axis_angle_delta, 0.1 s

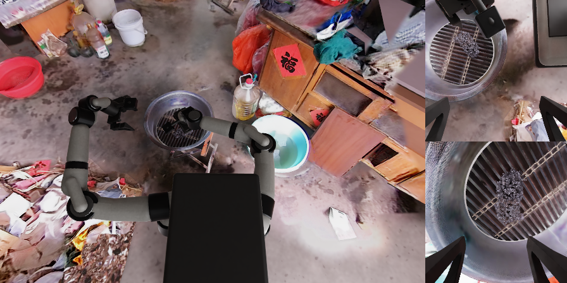R 456 152 496, 18 11 -98, 79 57 21, 61. L 369 342 675, 11 -51 -85, -99 -1 -12, 89. Camera -190 6 1505, 49 1 -87, 3 -100 1

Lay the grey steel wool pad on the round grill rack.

done
